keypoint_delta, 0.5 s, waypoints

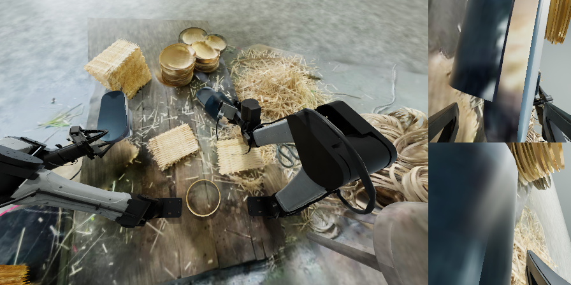R 93 496 389, -25 40 88, 34 -82 47, 44. L -456 497 213, 62 39 68, 28 -92 28, 79. Camera 631, 1 93 36, 100 -1 0

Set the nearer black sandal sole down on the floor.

R500499503496501498500493502 L505495502499505497500496499
